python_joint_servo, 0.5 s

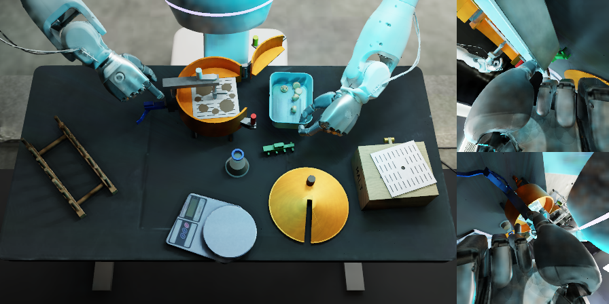R joints 122 -81 -44 123 -82 16 4, 313 -165 188, -27 39 -88, -93 -35 13, 29, tips -48 -77 199, -44 -115 199, -24 -78 97, -3 -79 92, 16 -86 82. L joints 45 -71 13 93 -73 -9 21, 376 210 81, -8 -76 -64, 99 1 -12, 0, tips -38 93 187, -39 100 187, -24 80 99, -4 81 93, 15 86 83. Camera 988 7 1223, -43 1 -91, 2 100 0
right.servo_j([2.122, -1.418, -0.760, 2.141, -1.428, 0.273, 0.077])
right.gripper.move(0.029)
right.move_thumb(-0.048, -0.077, 0.199)
right.move_index(-0.044, -0.115, 0.199)
right.move_middle(-0.024, -0.078, 0.097)
right.move_ring(-0.003, -0.079, 0.092)
right.move_little(0.016, -0.086, 0.082)
left.servo_j([0.781, -1.234, 0.223, 1.629, -1.268, -0.161, 0.368])
left.gripper.move(0.000)
left.move_thumb(-0.038, 0.093, 0.187)
left.move_index(-0.039, 0.100, 0.187)
left.move_middle(-0.024, 0.080, 0.099)
left.move_ring(-0.004, 0.081, 0.093)
left.move_little(0.015, 0.086, 0.083)

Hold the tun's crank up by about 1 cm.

right.servo_j([2.036, -1.077, -0.678, 1.985, -1.201, 0.185, 0.417])
right.gripper.move(0.032)
right.move_thumb(-0.047, -0.078, 0.199)
left.servo_j([0.972, -1.240, 0.344, 1.658, -1.143, 0.042, 0.152])
